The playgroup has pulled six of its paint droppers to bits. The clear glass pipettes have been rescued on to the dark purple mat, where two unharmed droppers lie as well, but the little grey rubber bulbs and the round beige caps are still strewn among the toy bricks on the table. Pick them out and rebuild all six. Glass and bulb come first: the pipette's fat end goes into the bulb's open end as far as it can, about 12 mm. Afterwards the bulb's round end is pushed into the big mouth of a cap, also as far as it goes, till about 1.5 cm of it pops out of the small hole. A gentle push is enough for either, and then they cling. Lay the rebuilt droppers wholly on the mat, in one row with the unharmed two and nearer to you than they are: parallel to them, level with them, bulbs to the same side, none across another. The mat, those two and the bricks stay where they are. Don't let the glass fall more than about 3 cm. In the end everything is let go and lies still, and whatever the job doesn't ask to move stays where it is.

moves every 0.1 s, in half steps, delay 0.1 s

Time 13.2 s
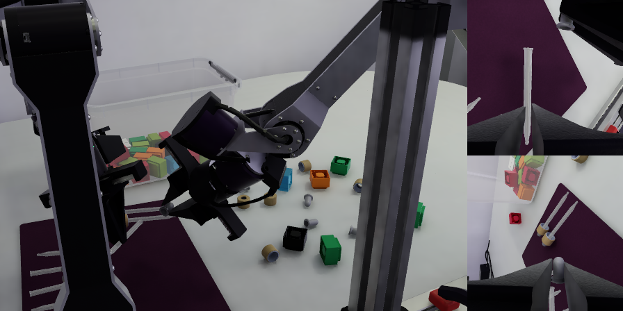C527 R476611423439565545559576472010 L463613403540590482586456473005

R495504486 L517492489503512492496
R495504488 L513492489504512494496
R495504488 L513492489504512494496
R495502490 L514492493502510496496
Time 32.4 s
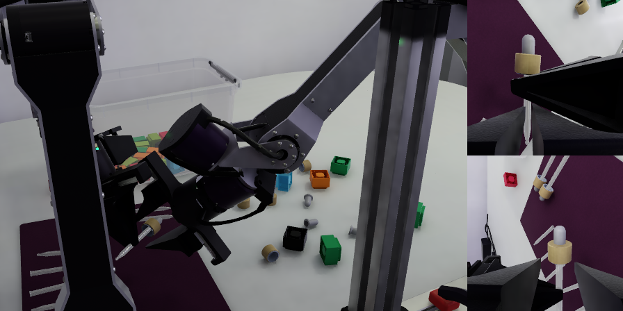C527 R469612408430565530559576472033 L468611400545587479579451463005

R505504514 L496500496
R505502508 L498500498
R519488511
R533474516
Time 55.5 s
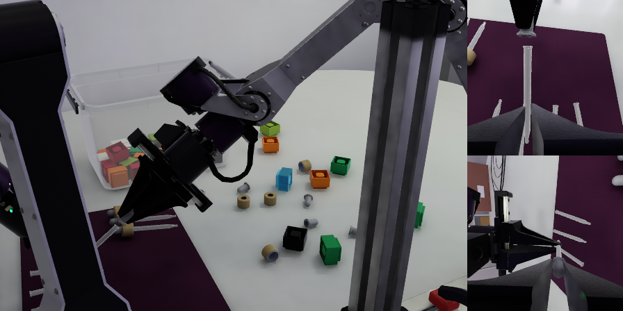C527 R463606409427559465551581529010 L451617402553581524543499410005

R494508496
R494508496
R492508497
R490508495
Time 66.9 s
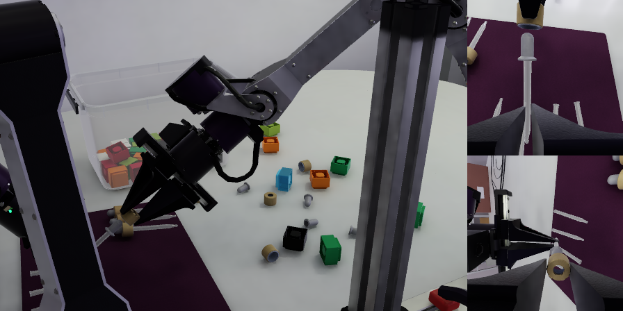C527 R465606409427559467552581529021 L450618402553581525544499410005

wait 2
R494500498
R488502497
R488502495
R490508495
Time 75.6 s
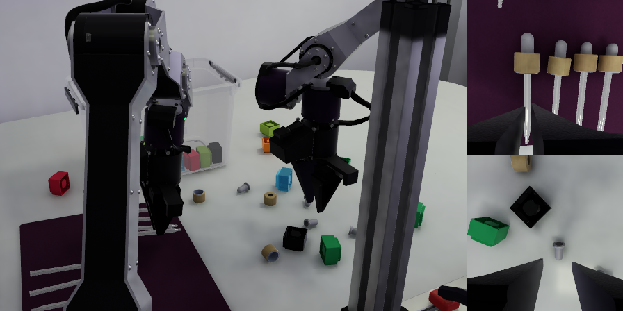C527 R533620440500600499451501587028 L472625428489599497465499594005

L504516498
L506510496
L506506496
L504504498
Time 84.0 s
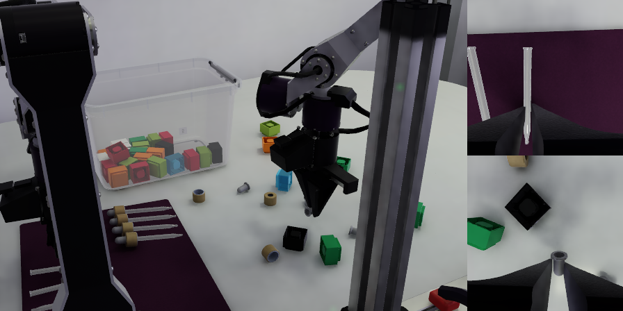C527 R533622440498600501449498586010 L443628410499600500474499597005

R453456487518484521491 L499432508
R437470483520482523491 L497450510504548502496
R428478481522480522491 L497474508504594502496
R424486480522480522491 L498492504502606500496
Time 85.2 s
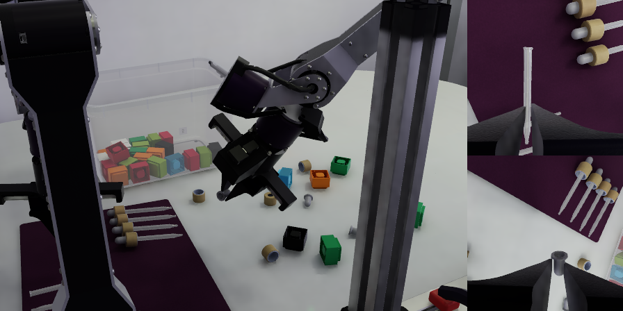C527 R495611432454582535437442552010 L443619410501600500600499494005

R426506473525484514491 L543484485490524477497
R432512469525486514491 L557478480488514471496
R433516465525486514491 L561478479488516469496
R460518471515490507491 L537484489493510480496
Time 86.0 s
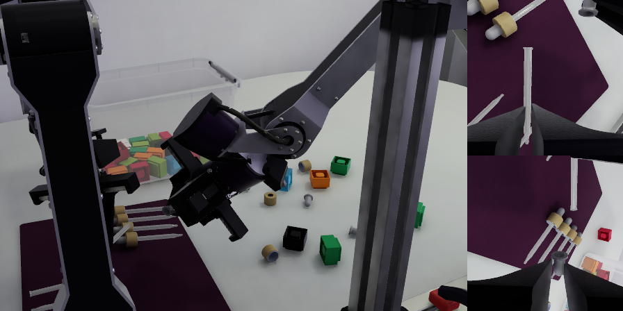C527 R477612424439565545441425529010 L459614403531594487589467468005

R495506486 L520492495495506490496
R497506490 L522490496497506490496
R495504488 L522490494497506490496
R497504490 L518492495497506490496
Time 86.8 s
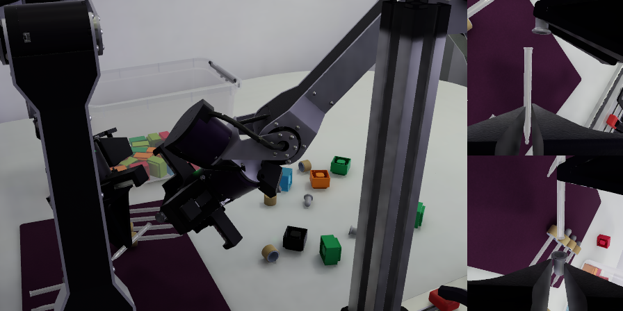C527 R475612419439565545441425528010 L466612401542589481581454464005

R500504496 L508494499
R500504498 L504498500
R500504500 L502498502
R500504500
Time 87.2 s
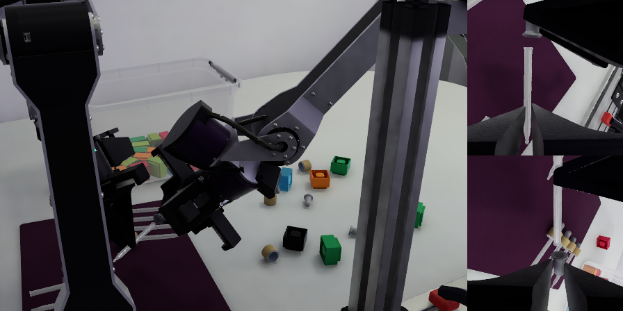C527 R475612419439565545441425528010 L467612400544587479579451464005

R502504500
R502504500
hold
hold
hold
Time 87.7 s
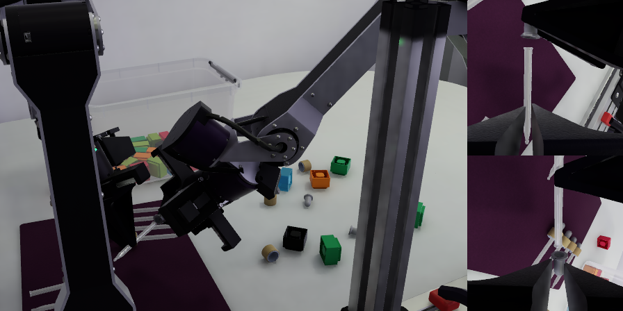C527 R475612419439565545441425529010 L467611400544587479579451464005

hold
R498502498
R496504496
R493504490
R491500489
R491498487
R493498484
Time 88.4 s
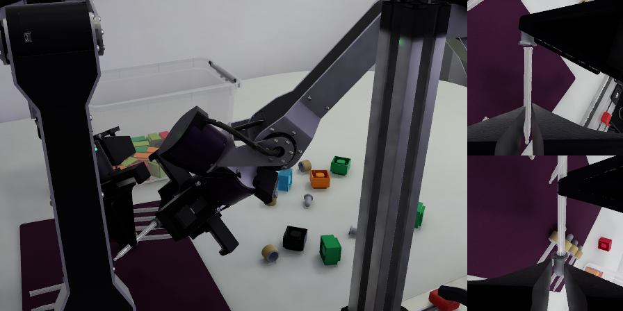C527 R474613417439565545441425529010 L467611400544587479579451464005

R493500486
R493500484
R493500484
R493500484
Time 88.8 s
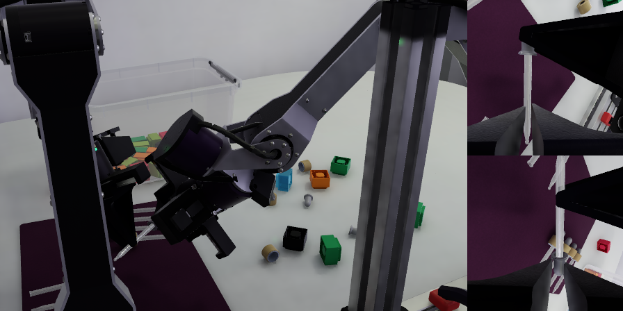C527 R473612416440565546441425529010 L467611400544587479579451464005

R493500486
R495500490
R498500494
R498500494
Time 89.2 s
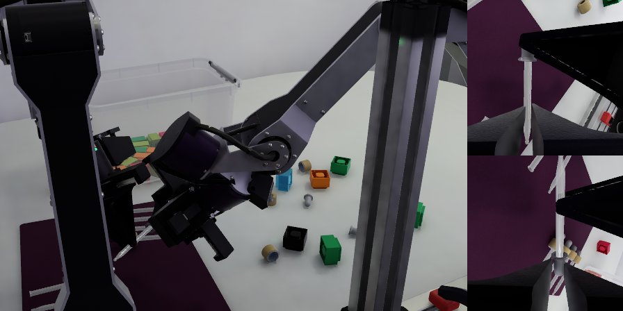C527 R472612414440565546441425529010 L467611400544587479579451464005

R498500496
R498500496
R498502496
R498500496
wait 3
R500500498500500500516
R500500498500500500516
R500500500500500500512
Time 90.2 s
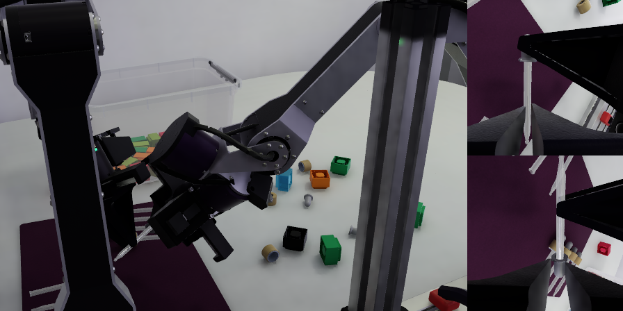C527 R472613413439565545440425528018 L467611400545587479579450464005

R503498508
R503498510
R501498508
R500500506
R517486513502502500511
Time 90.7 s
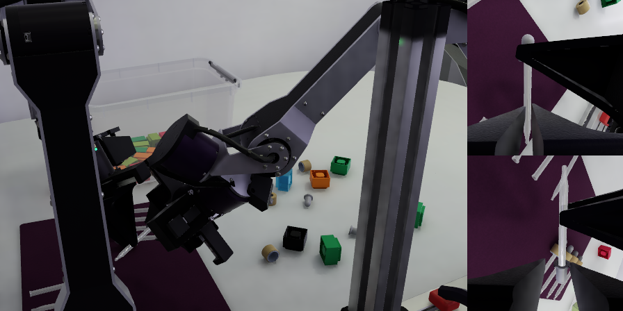C527 R472613412439566544440425528024 L467611400545587479579450464005

R533474516500502500511
R546466525492506501506
R553464532484510503500
R555470544476518504500
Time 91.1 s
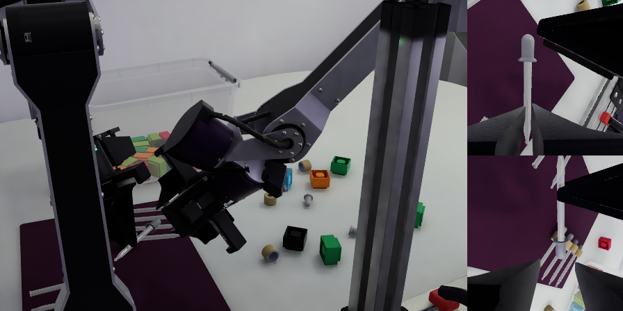C527 R478609415440567544441426532034 L467611400545587479579451464005

R556476552472522502500
R554484558470524502500
R555488562470526502500
R555494566472526500500
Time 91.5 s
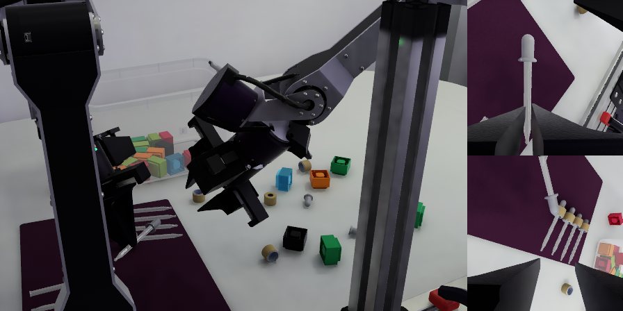C527 R487606424445574538449434555034 L467611400545587479579451464005

R551498568472528500500
R551502568472530500500
R551504568472528498500
R551506566472528498500
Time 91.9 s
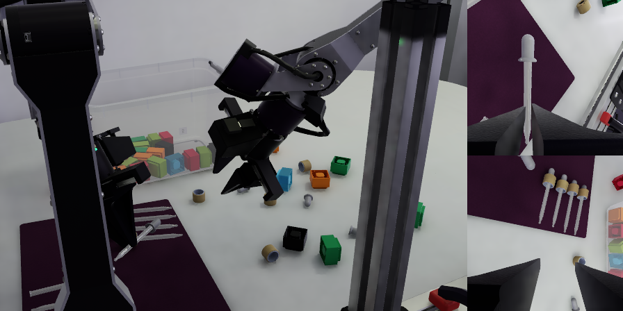C527 R496606435451581531460447575034 L467611400545587479579451464005

R549504569474532498500
R549504569474532496500
R547504567474530496500
R545504569476532496500
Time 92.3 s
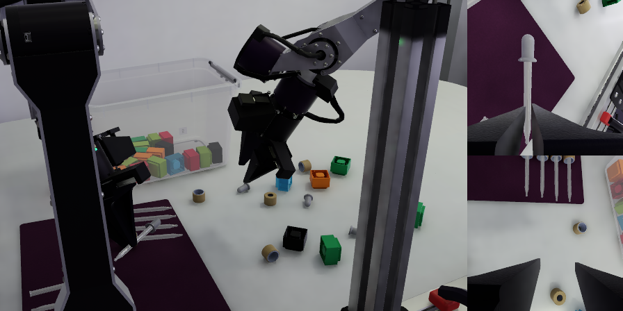C527 R505608446458588523476464590034 L467611400545587479579451464005

R547506569475534494500
R547508569475532494500
R547508569475532494500
R547508569477534492500
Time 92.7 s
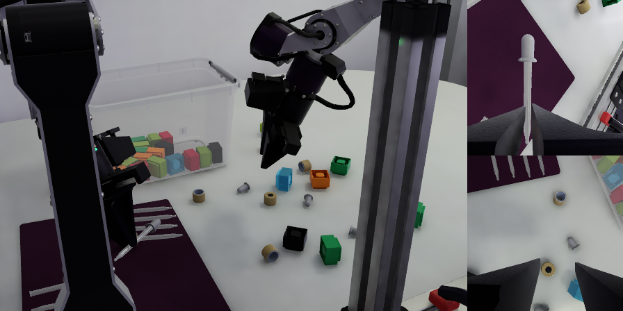C527 R514608458465592516494481598034 L467611400545587479579451464005

R547508567477534492500
R545508567477534492500
R547510567477534490500
R547514567479534488500
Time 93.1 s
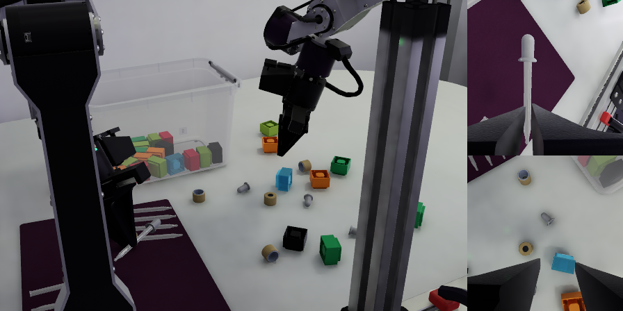C527 R522609470473596508516496599034 L467611400545587479579451464005

R545516565479534488500
R527514540487522493500
R525518536490518495500
R526518530487520493500
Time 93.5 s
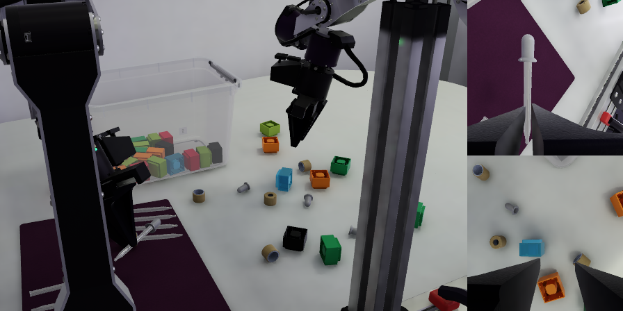C527 R529611480480598502535505594034 L467611400545587479579451464005

R525518534487520491500
R518514525492512495500
R509520515494510496500
R509522507494512494500
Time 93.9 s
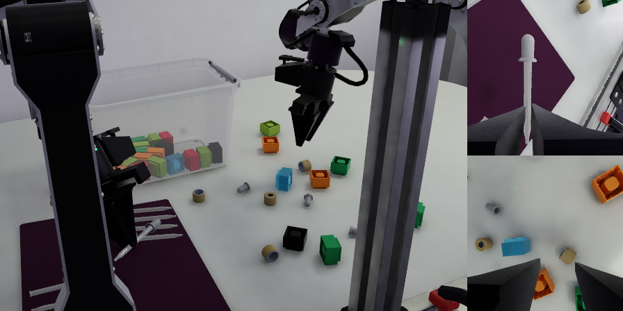C527 R533614485483599498544509589034 L467611400545587479579451464005

R506524504494510494500
R504520504494508494500
R504518504494508496500
R506518506496508496500
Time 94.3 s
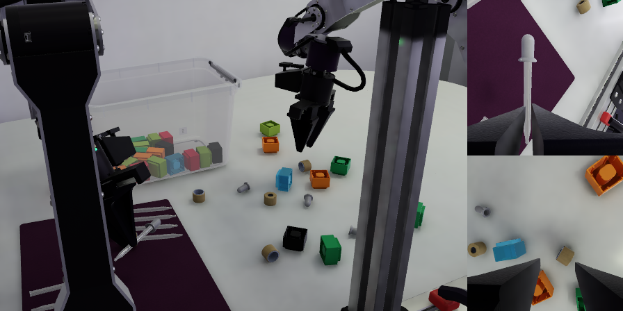C527 R533617486486599495551511585034 L467611400545587479579451464005

R506518504496508496500
R504514504496506496500
R502508502492548495500
R502504502487594493500
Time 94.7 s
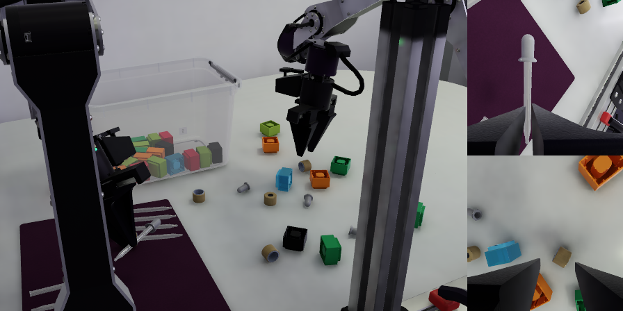C527 R534620486487599494561513578034 L467611400545587479579451464005

R502502500487606491500
R502502500487606491500
R502502500487606493500
R502500500487606493500
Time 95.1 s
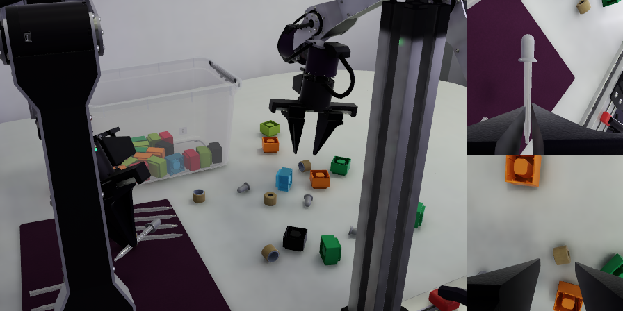C527 R534620487488599493599513511034 L467611400545587479579451464005

R502500500487604493500
R502502498487604493500
R502502498487606493500
R502500500487606493500
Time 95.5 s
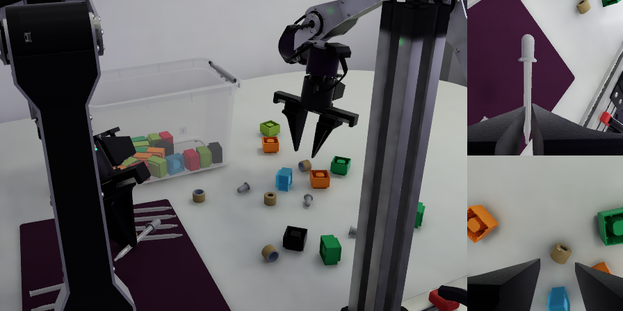C527 R534620487488599493576505435034 L467611400545587479579451464005

R500500500494558496500
R502500500498512498500
hold
hold
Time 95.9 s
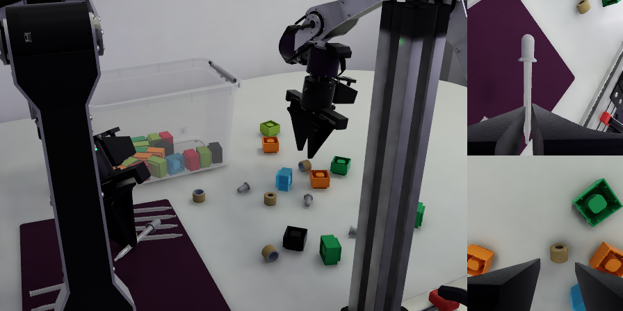C527 R535620487488599493548500412034 L467611400545587479579451464005

R500516498
R502532496
R502544496500498500500
R503544492
R502530494
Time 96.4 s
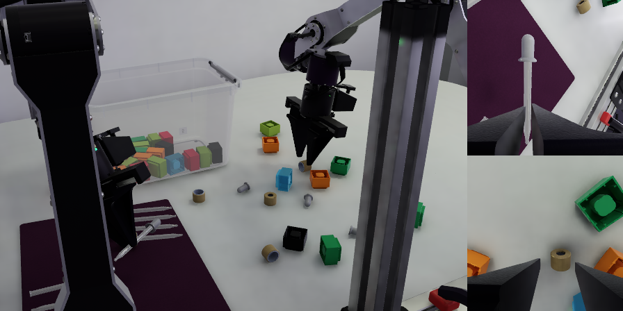C527 R534625487487599494548501412034 L467611400545587479579451464005

R502518496
R500510498
R500508498500498500466
R500506498500498500466
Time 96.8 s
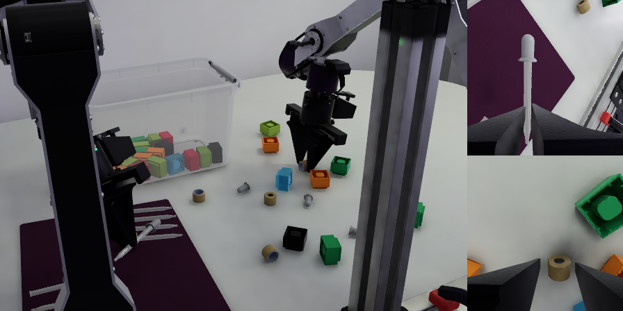C527 R535628486488599494548500412027 L467611400545587479579451464005

R500504498500498500480
R500504498500498500480
R500504498498498498480
R502484498
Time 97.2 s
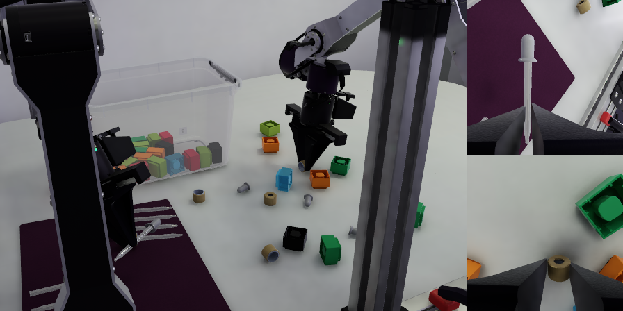C527 R535628487488599494548501412020 L467611400545587479579451464005

R502464498
R500468502
R494478506
R498490502
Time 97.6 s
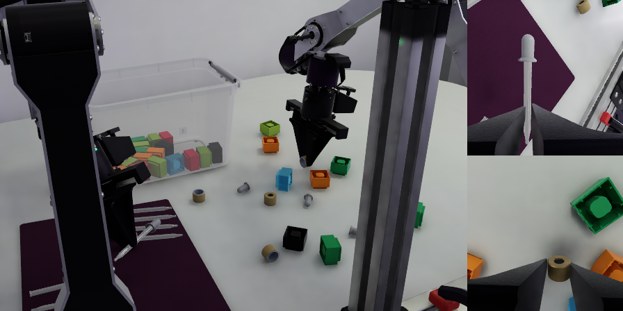C527 R535625486489599492549499413020 L467611400545587479579451464005

R500494500
R500494500
R500494500
R500496502
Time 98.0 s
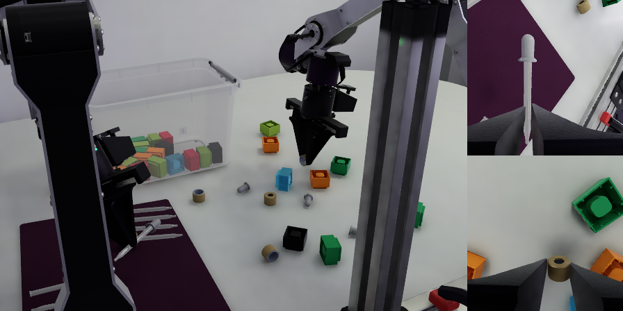C527 R535624486489599492549499413020 L467611400545587479579451464005

R498496502
hold
hold
hold
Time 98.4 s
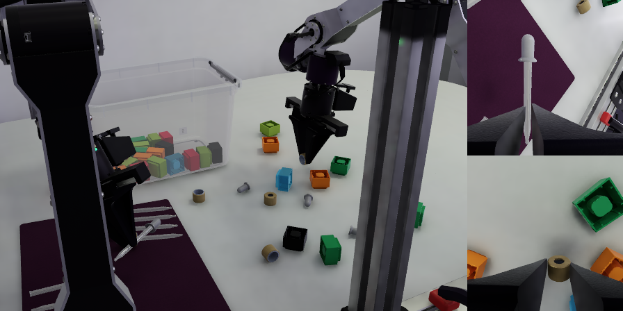C527 R535624486488599493549499413020 L467611400545587479579451464005

hold
R500480498502496506490
R498458498505494510490
R483450481507490514490
R472454468509488515490
R460470453509486517490
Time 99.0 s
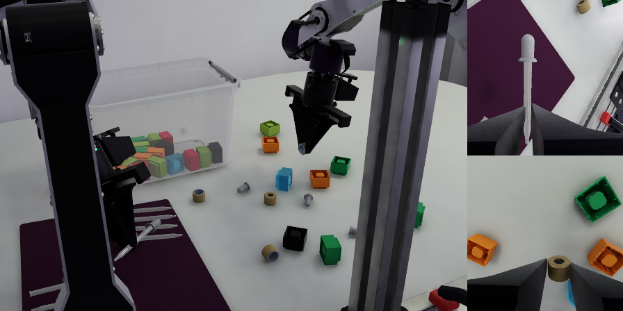C527 R533617485483598495553505415020 L467611400545587479579451464005

R452478443509484517490
R451486437509484517490
R449488438509484517490
R449492438509486517490
